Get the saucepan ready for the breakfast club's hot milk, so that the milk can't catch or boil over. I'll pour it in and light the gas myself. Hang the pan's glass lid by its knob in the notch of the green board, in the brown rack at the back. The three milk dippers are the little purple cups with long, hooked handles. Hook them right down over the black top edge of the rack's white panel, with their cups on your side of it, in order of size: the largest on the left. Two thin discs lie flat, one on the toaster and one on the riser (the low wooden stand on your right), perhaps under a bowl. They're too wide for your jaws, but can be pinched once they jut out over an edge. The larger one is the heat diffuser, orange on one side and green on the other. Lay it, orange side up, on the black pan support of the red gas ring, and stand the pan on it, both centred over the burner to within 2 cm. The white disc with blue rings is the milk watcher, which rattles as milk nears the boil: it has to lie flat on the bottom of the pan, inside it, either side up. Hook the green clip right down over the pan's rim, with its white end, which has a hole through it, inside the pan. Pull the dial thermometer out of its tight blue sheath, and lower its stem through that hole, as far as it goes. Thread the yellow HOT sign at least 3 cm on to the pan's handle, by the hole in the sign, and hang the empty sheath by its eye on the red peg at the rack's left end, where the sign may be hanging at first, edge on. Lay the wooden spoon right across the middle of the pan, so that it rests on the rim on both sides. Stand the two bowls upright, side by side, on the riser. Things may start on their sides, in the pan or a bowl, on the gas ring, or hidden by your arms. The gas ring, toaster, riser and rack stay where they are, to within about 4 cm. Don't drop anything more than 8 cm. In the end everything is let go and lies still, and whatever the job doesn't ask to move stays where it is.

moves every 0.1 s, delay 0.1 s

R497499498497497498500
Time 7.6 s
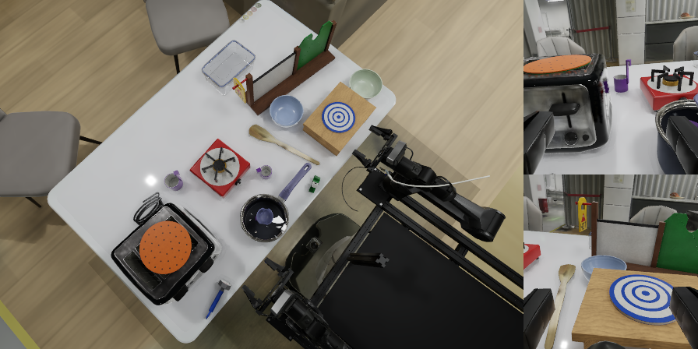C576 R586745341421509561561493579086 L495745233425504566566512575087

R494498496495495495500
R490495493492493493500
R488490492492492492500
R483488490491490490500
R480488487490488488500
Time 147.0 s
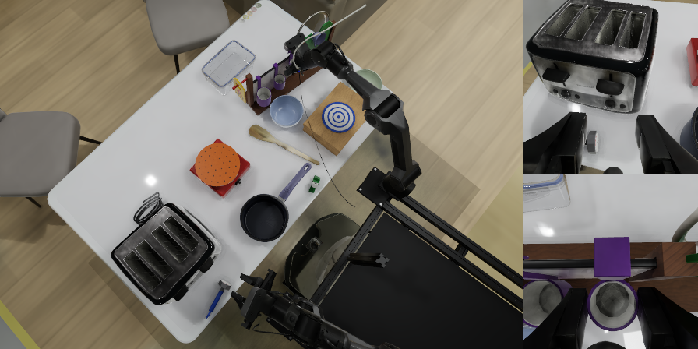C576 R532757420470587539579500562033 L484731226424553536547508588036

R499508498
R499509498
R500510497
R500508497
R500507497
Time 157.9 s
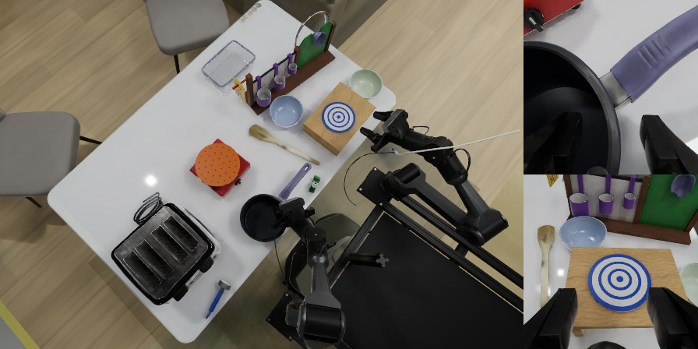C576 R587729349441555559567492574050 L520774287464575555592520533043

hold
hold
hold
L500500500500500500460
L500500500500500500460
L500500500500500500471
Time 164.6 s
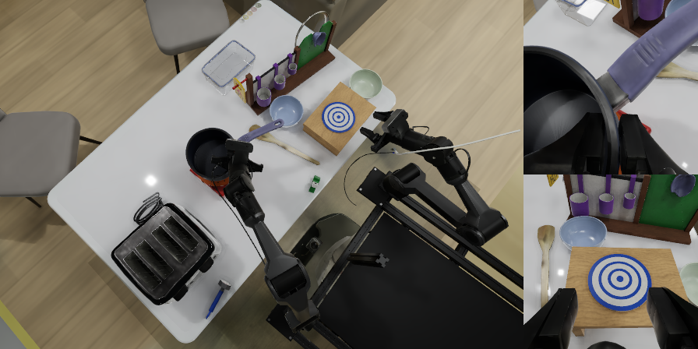C576 R587729349441555559567492574050 L480741327490572569596525487010

L504519497495502499492
L504516497496502499492
L503515497497502499492
L504514497497502500492
L503513499
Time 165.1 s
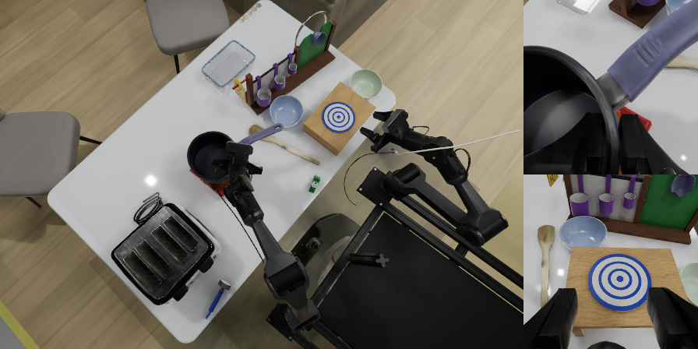C576 R587729349441555559567492574050 L480746326491574567596525486010

L502512500499501499492
L502512501500500499492
L503510500
L504508499
L505506498
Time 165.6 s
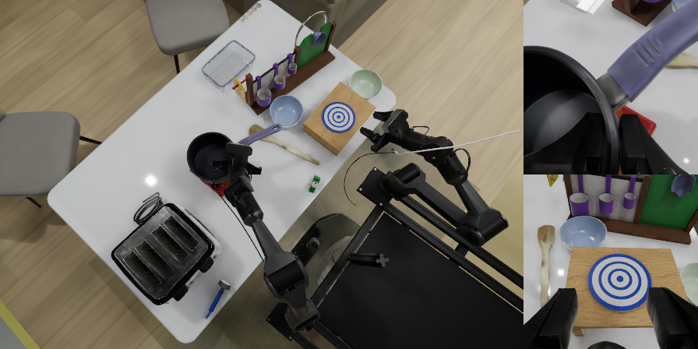C576 R587729349441555559567492574050 L479748327489573568596526487010

L506507498497502498492
L506507497497502498492
L506507497497502498492
L506507497497502498492
L505506498497502498492
L505506498498501498492
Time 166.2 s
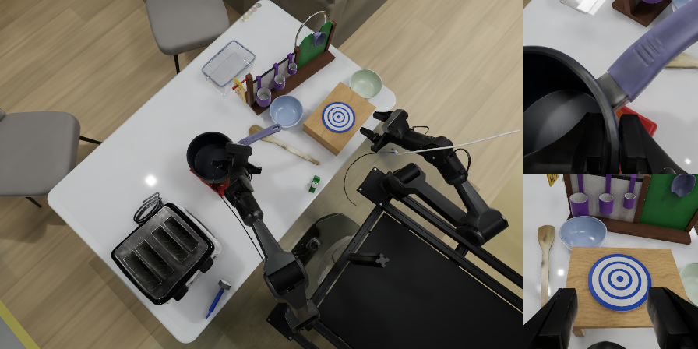C576 R587729349441555559567492574050 L479748327489572568595527486010

L504506498
L503505498
L503505498
L503505499
L502504499
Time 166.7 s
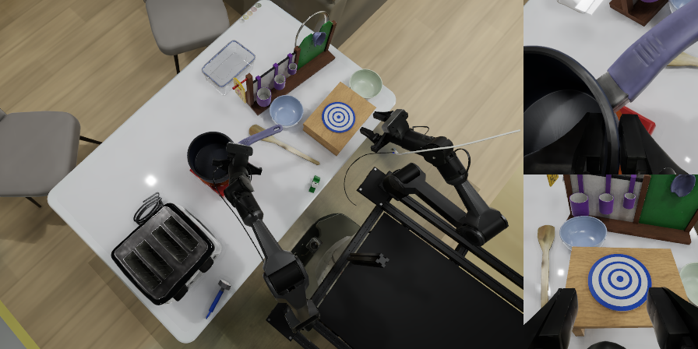C576 R587729349441555559567492574050 L480748327490573568595526486010

L502504499
L502504499
L502504499
L502504499
L501504499
L501504499
L501503499
L501503499
L501503499
L501503499
L501503499
L501503500
R502506509496503496460 L501503500499500500537
R504511519491506491460 L500502500499500500537
R506517527486508487464 L500496493499500500528
